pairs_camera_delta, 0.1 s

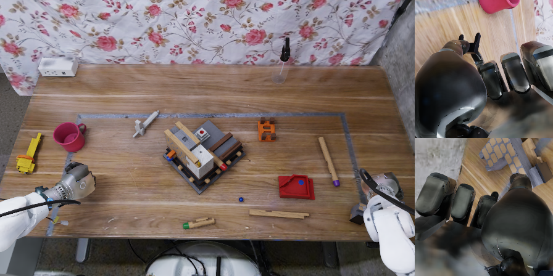R 504 188 946, 38 57 73, -31 82 -48, 34, tips 1 -150 239, 1 -195 241, 9 -150 145, 31 -152 139, 49 -153 126. L -424 138 1041, -45 -9 89, 76 -57 32, 5, tips -28 164 220, -29 180 219, -17 159 128, 3 163 122, 21 171 111. Camera 1041, 0 -49 -87

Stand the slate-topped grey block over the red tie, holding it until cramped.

R: position x=+13 y=+19 z=+16 rotation rx=-1.1 ry=+3.9 rz=+0.1 grip=+2 thumb thumb_x=+0 thumb_y=+0 thumb_z=+0 middle middle_x=+0 middle_y=+0 middle_z=+0 | L: position x=+0 y=+0 z=+0 rotation rx=+0.0 ry=+0.0 rz=+0.1 grip=-5 thumb thumb_x=+0 thumb_y=+0 thumb_z=+0 index index_x=+0 index_y=+0 index_z=+0
